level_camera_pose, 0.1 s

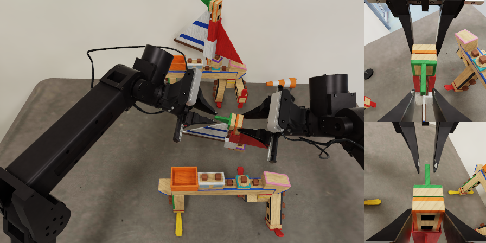R 149 433 363, -76 51 40, 23 -36 90, 31. L 77 432 380, 87 50 0, -20 35 -91, 19. Camera 716, 1 76 65, 100 -1 0
R537608341424551540523464590031 L519608345587550500480535409019

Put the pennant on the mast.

R536608340422550538522464591000 L522607343588547497478536409019
